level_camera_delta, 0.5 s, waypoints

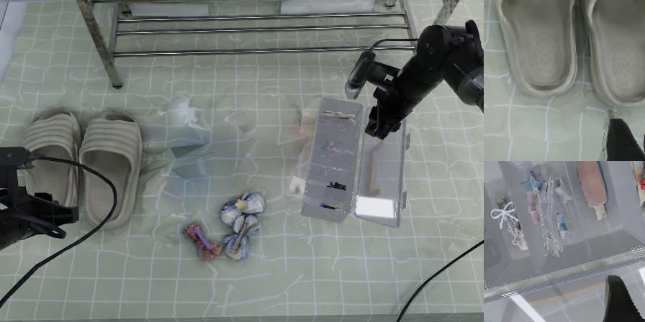R 246 674 418, -15 99 6, 47 2 88, 26. L -288 594 226, -1 86 50, 100 -1 2, 20. Camera 761, 0 89 45, 100 0 0

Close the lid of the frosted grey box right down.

R518483467492544523519 L500500500500500500499
